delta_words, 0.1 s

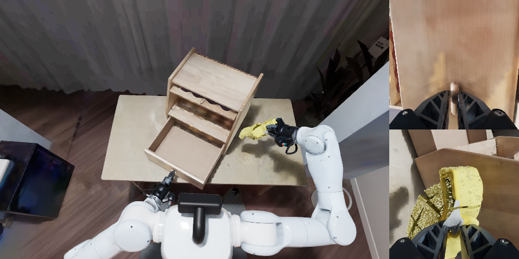R 360 929 466, -50 72 48, -45 -69 57, 11. L -115 1157 311, 50 11 86, -6 99 -10, 10. Camera 1246, 0 89 45, 100 0 0

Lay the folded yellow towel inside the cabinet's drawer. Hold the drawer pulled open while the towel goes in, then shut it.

R left 13 up 2 near 12 ccw 2 close 11 L close 10
